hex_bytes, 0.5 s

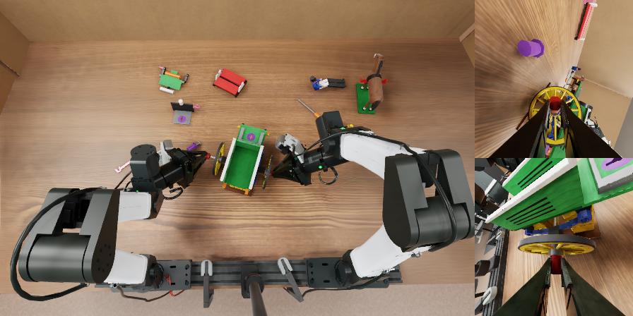R 108 728 204, -79 60 -13, 24 50 83, 16. L -101 730 253, 69 44 58, 15 -87 48, 17. Camera 791, 0 95 32, 100 0 0

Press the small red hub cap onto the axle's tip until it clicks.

800800800800800800FFF7CB804825800800800FFF
